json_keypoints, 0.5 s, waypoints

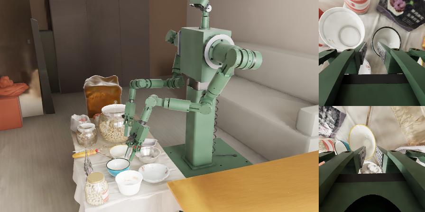R 517 -143 138, 27 38 -88, -51 -72 -47, 27. L 579 162 143, 37 -3 -93, 34 -93 17, 30. Base. Camera 912 1572 976, -32 -88 -34, -94 34 0
{"right": {"points": [484.3, -189.2, 243.8, 528.6, -126.3, 148.8, 504.7, -160.0, 126.8]}, "left": {"points": [534.6, 165.7, 254.1, 587.9, 138.5, 147.2, 571.0, 184.6, 138.6]}, "base": [0.0, 0.0, 0.000]}

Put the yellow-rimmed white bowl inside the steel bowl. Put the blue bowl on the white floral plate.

{"right": {"points": [494.2, -187.4, 193.8, 539.0, -124.2, 99.2, 515.6, -158.2, 77.0]}, "left": {"points": [546.7, 160.5, 202.1, 599.9, 133.6, 95.1, 583.3, 179.0, 86.7]}}
